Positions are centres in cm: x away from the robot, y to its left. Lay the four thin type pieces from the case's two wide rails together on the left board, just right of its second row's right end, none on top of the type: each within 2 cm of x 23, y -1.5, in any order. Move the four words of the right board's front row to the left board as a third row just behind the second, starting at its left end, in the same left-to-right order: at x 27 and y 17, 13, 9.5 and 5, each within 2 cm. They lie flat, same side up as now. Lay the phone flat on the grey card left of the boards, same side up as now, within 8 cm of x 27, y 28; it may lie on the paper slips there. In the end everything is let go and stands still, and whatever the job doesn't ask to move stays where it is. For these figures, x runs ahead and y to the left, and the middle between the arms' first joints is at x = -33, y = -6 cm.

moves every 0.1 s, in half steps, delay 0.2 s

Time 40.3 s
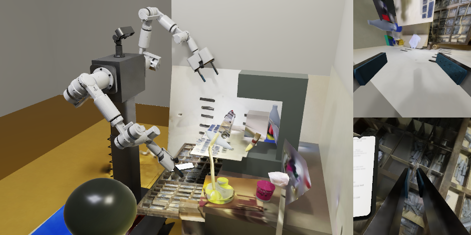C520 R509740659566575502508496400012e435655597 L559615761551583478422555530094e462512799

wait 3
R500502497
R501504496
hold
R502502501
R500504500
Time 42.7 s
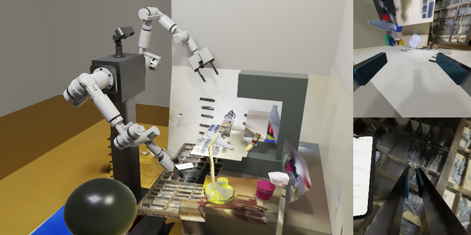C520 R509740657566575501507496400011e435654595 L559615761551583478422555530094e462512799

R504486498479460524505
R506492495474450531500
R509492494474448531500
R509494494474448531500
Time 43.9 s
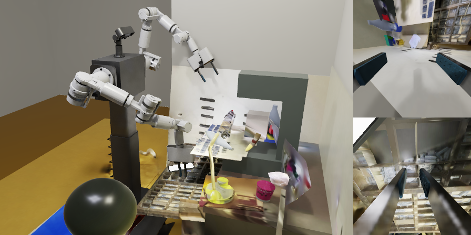C520 R511739655510599493592488463024e458631618 L559615761551583478422555530094e462512799

hold
hold
hold
R500502497500500500477
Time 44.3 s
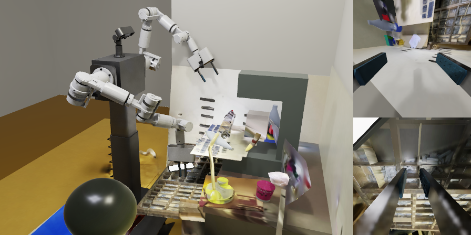C520 R510739655508599491593490466024e458630622 L559615761551583478422555530094e462512799

R501502496500502500477
R500502497500502500487
R498502496
hold
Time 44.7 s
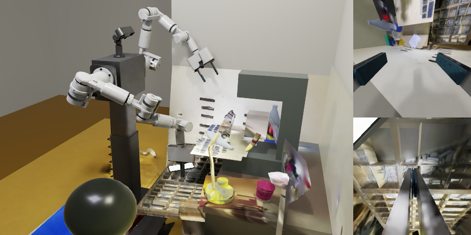C520 R510739655507599491593490465000e458630622 L559615761551583478422555530094e462512799

R500502500
R500504500e494514495
R500504500e494516495
hold
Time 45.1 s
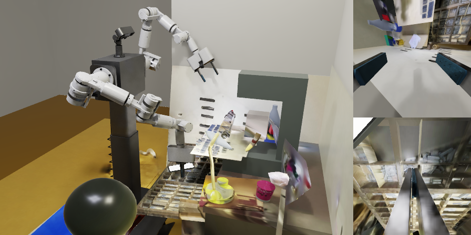C520 R510740655507599491593490465000e458631621 L559615761551583478422555530094e462512799

hold
hold
hold
R500504500
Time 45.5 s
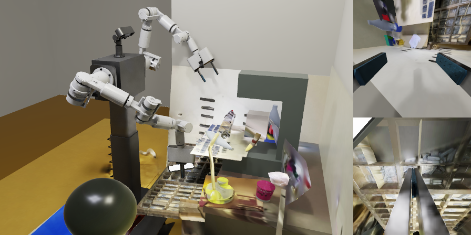C520 R510740655508599491593490465000e457633621 L559615761551583478422555530094e462512799

R498504499501498498500
R498504499
R501504498
R500504500
R500506500
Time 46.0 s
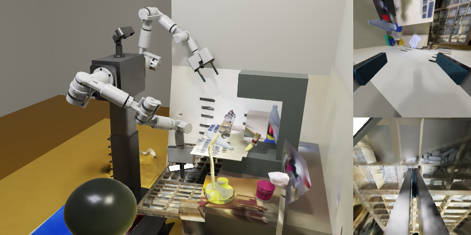C520 R510741655508599492593490465000e457633620 L559615761551583478422555530094e462512799

R500506500
hold
hold
hold
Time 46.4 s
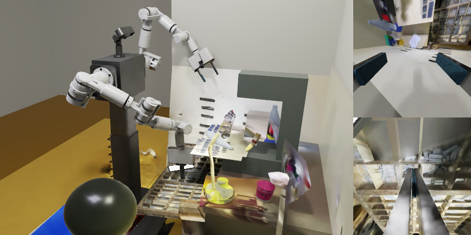C520 R510742654508599492593490465000e456633621 L559615761551583478422555530094e462512799

R500498500
R498496499
hold
hold
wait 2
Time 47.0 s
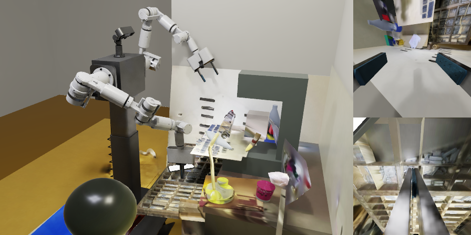C520 R510742655508599492593490466000e456633620 L559615761551583478422555530094e462512799

R500500500
R501502498
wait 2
R500502500
hold
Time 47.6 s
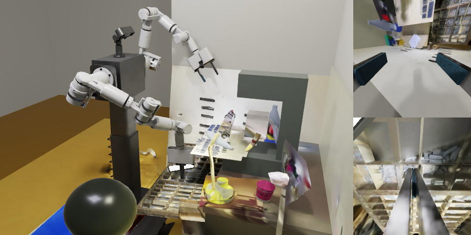C520 R510742654508599492593490465000e456634620 L559615761551583478422555530094e462512799

R500502500
R502504501
Re492512504
Re492514501
R498504499
R498506499
R500504500
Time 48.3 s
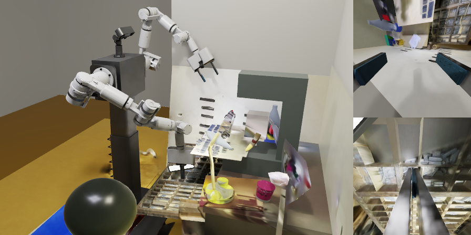C520 R510742655508599492593489465000e455635621 L559615761551583478422555530094e462512799

R500504500
R501504498
R501506498
hold
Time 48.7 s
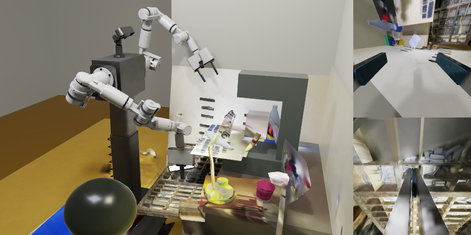C520 R510743654508599492593490465000e455635621 L559615761551583478422555530094e462512799

hold
R500504500
R500506500e492514507
Re492514504
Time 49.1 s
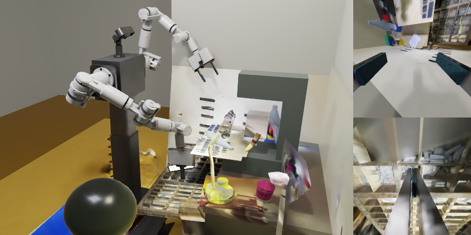C520 R510744654508599492593489465000e455636622 L559615761551583478422555530094e462512799

R498504499
R498506499
R500504500
hold
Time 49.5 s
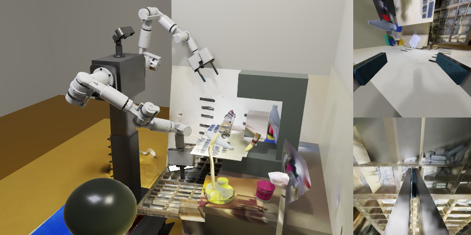C520 R510745654508599492593489465000e454637622 L559615761551583478422555530094e462512799

R500502500
R500504500
hold
R500504500
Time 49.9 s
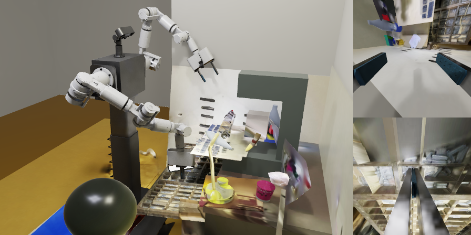C520 R510745654508599492593490465000e454638623 L559615761551583478422555530094e462512799

R500504500
hold
R500502500
R501504498e494512505
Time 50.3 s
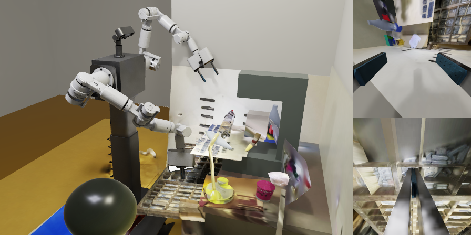C520 R510746654508599492593489465000e454638623 L559615761551583478422555530094e462512799

Re494512505
R500504500
R499504502
hold
R500500500
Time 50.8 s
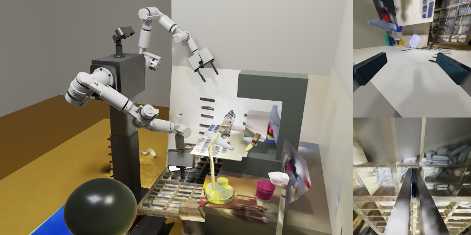C520 R510746654508599492593490465000e453639624 L559615761551583478422555530094e462512799

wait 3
R497502500
R496502499
R496500502
R496500502
R496500502
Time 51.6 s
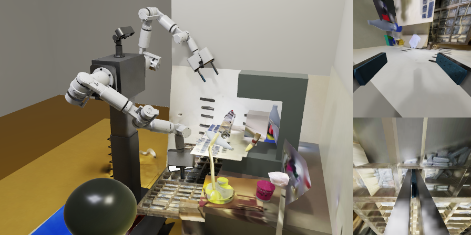C520 R510746655509599492593489466000e453639624 L559615761551583478422555530094e462512799

R496500502
R496502502
R494502501
R496500502
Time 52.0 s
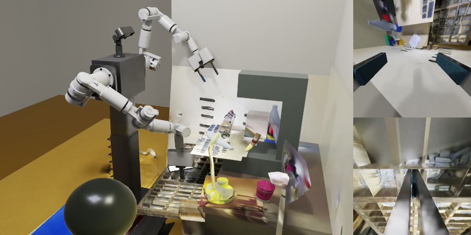C520 R510746655509599492593489466000e453640623 L559615761551583478422555530094e462512799

R496500502
R496500502e491512498
R496502502e490514500
R496502499
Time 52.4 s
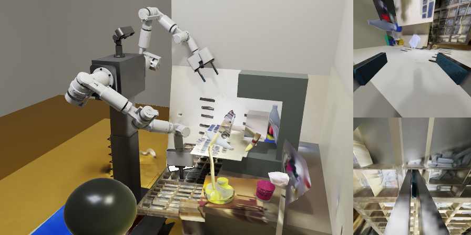C520 R509746655509599492593489466000e452641623 L559615761551583478422555530094e462512799

hold
hold
hold
hold
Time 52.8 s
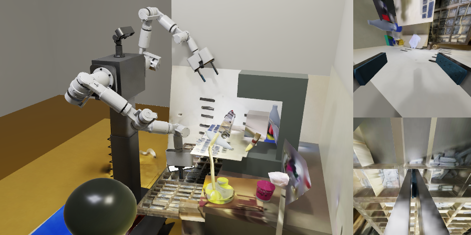C520 R508746655508599492593489465000e451642622 L559615761551583478422555530094e462512799

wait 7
R503500500
R506500499
R506498499
R504498498
R504500498
R504500498
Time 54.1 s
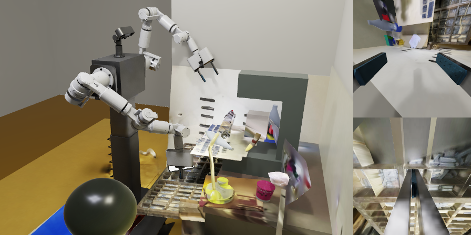C520 R508746655508599492593490465000e451642623 L559615761551583478422555530094e462512799

R506500499
R506500499
R506500499
R504500498
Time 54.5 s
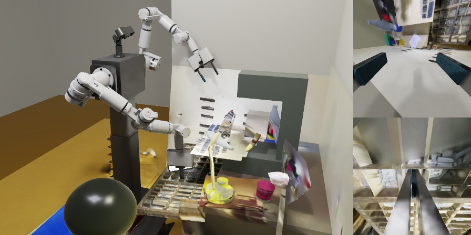C520 R509746655508599492593490465000e452641624 L559615761551583478422555530094e462512799

R506498499
R504498498
R506500499
R507500498
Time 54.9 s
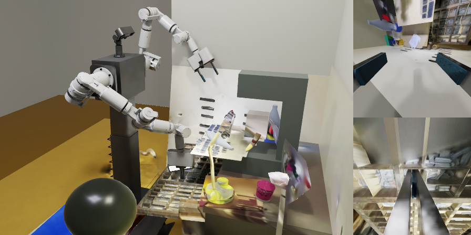C520 R510746655508599492593490465000e452641624 L559615761551583478422555530094e462512799

R504498498e496506505
R503500500e495508504
hold
hold
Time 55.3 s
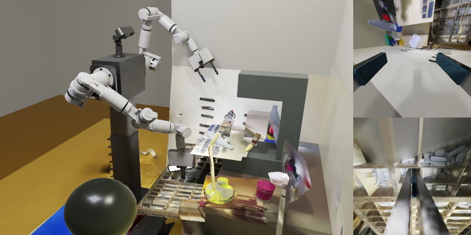C520 R511746654508599492593489465000e452641625 L559615761551583478422555530094e462512799

hold
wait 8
R500494500
R500490500
R497494500
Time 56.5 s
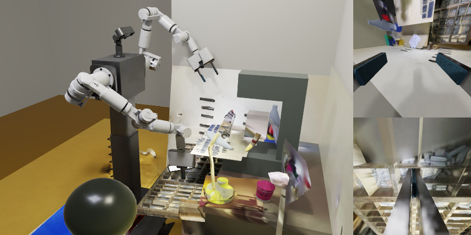C520 R511746654508599492593490465000e452641625 L559615761551583478422555530094e462512799

R496498502
R496500502
R496500502
R494500501
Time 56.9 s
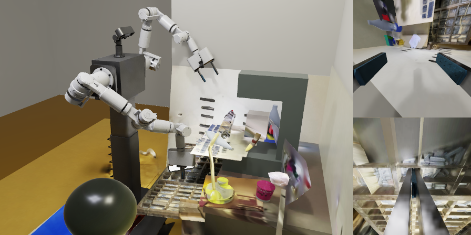C520 R511745654508599492593489466000e452641624 L559615761551583478422555530094e462512799

R494500501
R496502502
hold
hold
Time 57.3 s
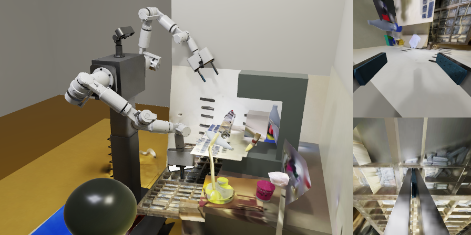C520 R510745655508599492593489466000e451642623 L559615761551583478422555530094e462512799

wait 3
R500500500499500502514
R500500500499500502513
R500498503500500500507
hold
hold
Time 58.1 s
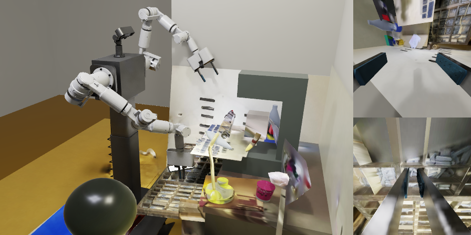C520 R509746655507599491593490465014e451642624 L559615761551583478422555530094e462512799

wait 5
R498502499
R498504499
R500504500
R500504500
hold
R500504500
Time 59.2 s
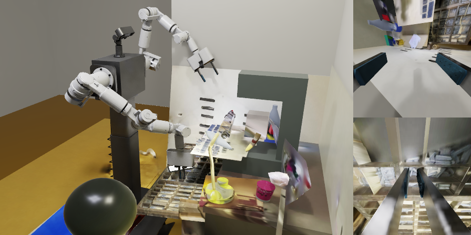C520 R509746654507599491593490465014e451642624 L559615761551583478422555530094e462512799

hold
hold
R500502500
R500504500
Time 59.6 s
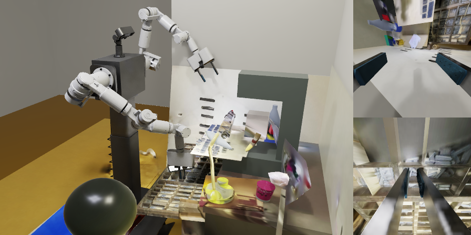C520 R510746654508599491593490465014e451642625 L559615761551583478422555530094e462512799

hold
R500502500
R500504500
hold
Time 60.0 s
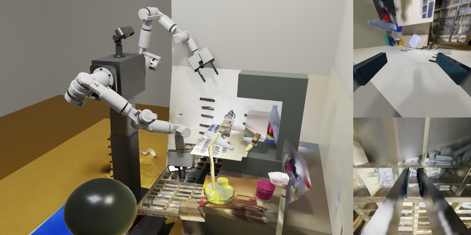C520 R510747654508599491593490465014e451642625 L559615761551583478422555530094e462512799

R500504500
R500500500
R500500500
hold
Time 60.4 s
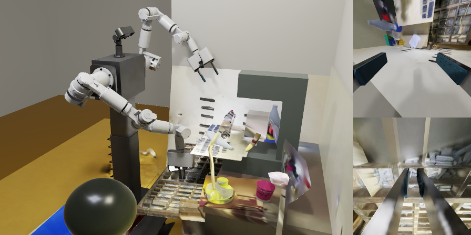C520 R510747654508599491593490465014e451642625 L559615761551583478422555530094e462512799

hold
hold
R500500500500500500487
R500500500500500500487
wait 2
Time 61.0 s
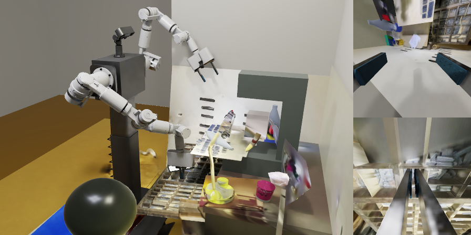C520 R509747654507599491593490465003e451642625 L559615761551583478422555530094e462512799

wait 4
R499488502
R497476500
R497472500
R497472500
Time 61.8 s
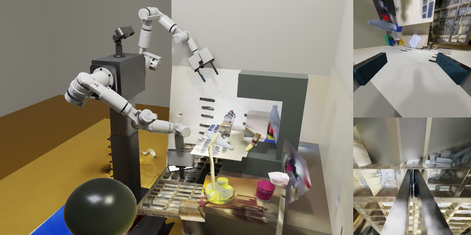C520 R509746655507599492593490466001e451642625 L559615761551583478422555530094e462512799

R500474500
R498474499
R498486499
hold
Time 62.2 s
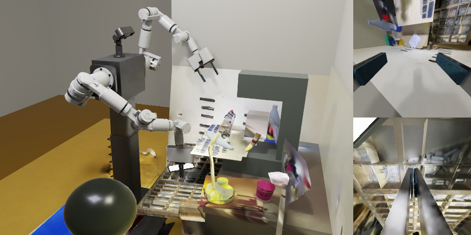C520 R508740655507599492593490466001e451642621 L559615761551583478422555530094e462512799

hold
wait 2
R498480509506516495500
R497460518512530487500
R496436522517544480500
